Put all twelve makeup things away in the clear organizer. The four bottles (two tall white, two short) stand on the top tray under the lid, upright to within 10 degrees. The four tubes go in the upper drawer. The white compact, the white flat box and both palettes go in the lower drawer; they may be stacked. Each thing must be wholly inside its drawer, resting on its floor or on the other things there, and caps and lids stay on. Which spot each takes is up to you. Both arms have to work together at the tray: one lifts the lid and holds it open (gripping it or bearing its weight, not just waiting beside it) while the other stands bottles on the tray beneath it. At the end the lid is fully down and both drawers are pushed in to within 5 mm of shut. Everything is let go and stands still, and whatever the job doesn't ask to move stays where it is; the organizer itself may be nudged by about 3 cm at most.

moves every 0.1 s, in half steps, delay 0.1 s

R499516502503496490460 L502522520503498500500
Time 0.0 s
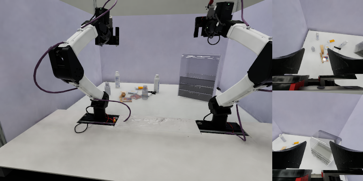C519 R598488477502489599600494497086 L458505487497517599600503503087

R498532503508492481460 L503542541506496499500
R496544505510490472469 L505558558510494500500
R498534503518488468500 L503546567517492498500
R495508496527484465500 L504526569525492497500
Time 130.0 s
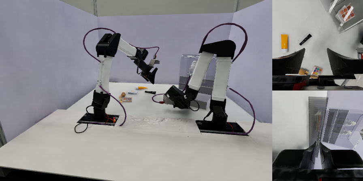C519 R583590465528527592505404526009 L524572513566570526535501406084

L459490519498542493500
L451494530495548493500
L458502521494538495500
L454510517491538495500
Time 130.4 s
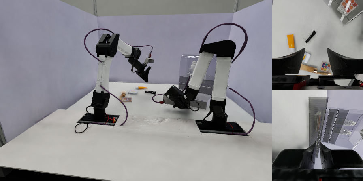C519 R583590465528527592505404526009 L516572521569570518522503402084

L457512509489542494500
L451506523491546493500
L460506515489536491500
L451510510488534493500
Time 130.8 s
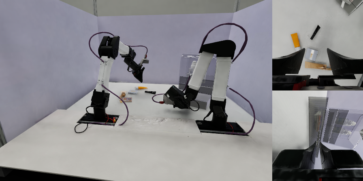C519 R583590465528527592505404526009 L509573529571570509508505400084

L453508501486538492500
L456500511487540490500
L457504506486534489500
L470520484482526491500
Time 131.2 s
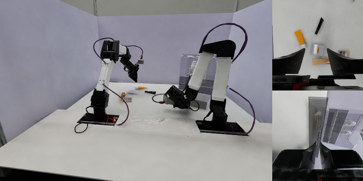C519 R583590465528527592505404526009 L501575537570571501494507400084

L489526469480520489500
L504522465482516488500
L510518475486512486500
L509514482487510487500
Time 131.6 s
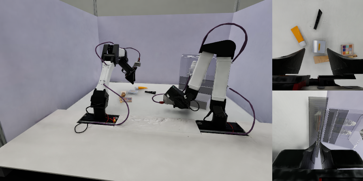C519 R583590465528527592505404526009 L498581535569572493486504401084

L508512486487508487500
L507510488487506487500
L506510487486504486500
L506510487486504486500
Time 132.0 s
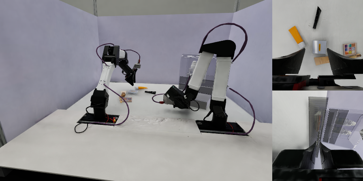C519 R583590465528527592505404526009 L498584536569572491483504402084

L506504487486502486500
L507498485487502487500
L506494482486500489500
L509490482487500487500
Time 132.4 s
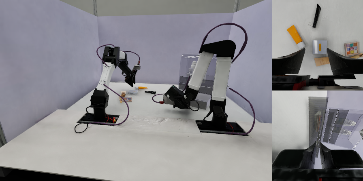C519 R583590465528527592505404526009 L497586536569572490481504402084

L508490481486500489500
L508490481486500489500
L509490482487500487500
L508490481486500489500
L508490481486500489500
L508490481486500489500
L508490481486500489500
L509490482486498489500
L508490483486498489500
L504494485487498490500
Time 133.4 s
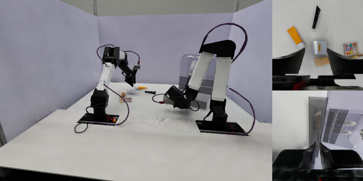C519 R583590465528527592505404526009 L498585536571570488481503402084

L503496487489498491500
L501498488491498493500
L503498490492500494500
L504498488491500495500
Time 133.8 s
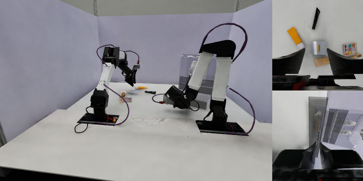C519 R583590465528527592505404526009 L498584536572569488482502402084

L504500488491500495500
L503500490491500495500
L503498490492500497500
L503498490494500495500
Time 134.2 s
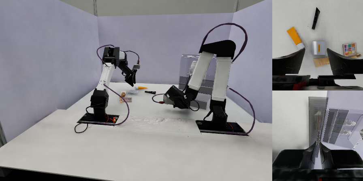C519 R583590465528527592505404526009 L498585535571569488482501402084

L503496490494500495500
L504498488494500495500
L504498488492500497500
L503498490492498497500
L508504481491498495500
L511510473489498494500
L518522468488498493500
L524524470489498491500
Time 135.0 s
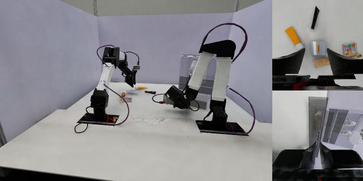C519 R583590465528527592505404526009 L498589534571569485482498402084

L533534478496498492500
L538544484499498492500
L536532487501498493500
L529514495503498492500
